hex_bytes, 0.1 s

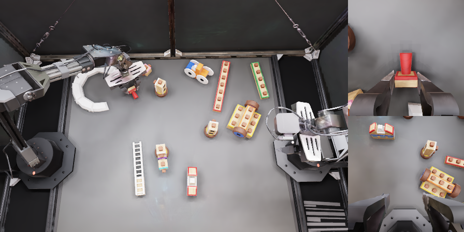R 290 690 156, -43 90 -1, -2 0 100, 51. L -175 905 409, 3 100 -5, -87 0 -49, 31. Camera 925, -1 95 31, 100 1 0

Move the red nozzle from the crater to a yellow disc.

80080080080080080015B7F97D67928307EA81AFFF
